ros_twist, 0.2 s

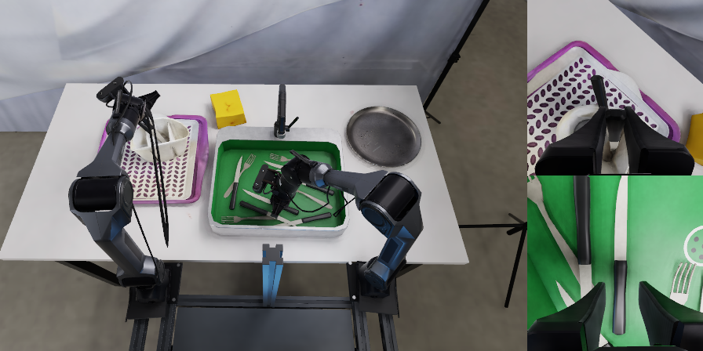R 233 -52 58, 8 15 -99, 92 -40 1, 31. L 465 372 202, 57 28 -77, 62 -76 18, 17. Camera -170 3 974, 47 -1 -88, -2 -100 0

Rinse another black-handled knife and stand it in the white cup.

right_twist: {linear: {x: -0.001, y: -0.001, z: -0.002}, angular: {x: 0.00, y: 0.00, z: 0.00}}
right_gripper: {position: 0.032}
left_twist: {linear: {x: -0.001, y: -0.004, z: 0.006}, angular: {x: 0.00, y: 0.00, z: 0.00}}
left_gripper: {position: 0.000}
